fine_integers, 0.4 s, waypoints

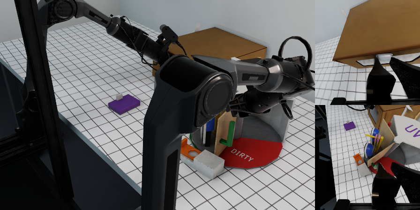R 367 -162 183, 20 64 -74, 95 -31 -1, 29. L 490 270 122, 77 18 -61, -3 -95 -31, 32. Camera -207 -587 626, 51 68 -53, 80 -60 0
36670,-16213,18302,-21001,-15167,-7937,2912,49019,27011,12206,-25897,2387,-12068,3190

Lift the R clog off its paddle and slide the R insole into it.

36283,-12325,19621,-22664,-15340,-6988,3656,47081,27112,12285,-25895,2390,-12068,0
